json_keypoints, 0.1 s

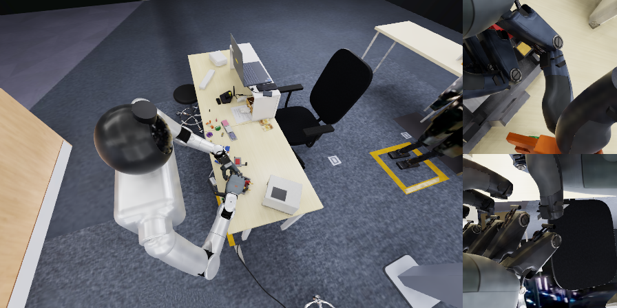R 317 -40 146, 12 55 -82, 57 64 51, 13, tips 22 91 50, 6 134 127, -22 87 78, -43 102 82, -63 120 75. L 319 -33 132, -59 -75 -28, -80 58 13, 23, tips 20 -60 63, 14 -132 135, -18 -101 59, -38 -117 63, -56 -130 67. Camera 177 -462 1081, 19 52 -83, 94 -34 0
{"right": {"points": [303.2, -106.2, 244.9, 307.8, -50.3, 137.4, 326.8, -28.9, 154.6], "thumb": [21.7, 90.7, 49.8], "index": [6.0, 134.3, 127.2], "middle": [-22.4, 86.5, 78.2], "ring": [-43.2, 102.2, 81.5], "little": [-62.8, 119.5, 75.4]}, "left": {"points": [389.7, 57.8, 166.3, 301.4, -20.2, 135.2, 335.9, -45.2, 129.6], "thumb": [20.2, -59.8, 63.2], "index": [14.2, -132.3, 134.9], "middle": [-18.1, -101.5, 58.8], "ring": [-37.5, -117.3, 63.5], "little": [-55.6, -129.6, 67.2]}}

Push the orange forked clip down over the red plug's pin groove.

{"right": {"points": [303.5, -106.1, 244.8, 311.6, -46.1, 140.7, 323.0, -33.3, 150.9], "thumb": [21.8, 90.0, 50.3]}, "left": {"points": [392.7, 61.4, 168.3, 301.7, -14.9, 137.8, 341.8, -43.8, 131.4], "thumb": [20.2, -59.9, 63.4], "index": [14.2, -132.1, 134.8]}}
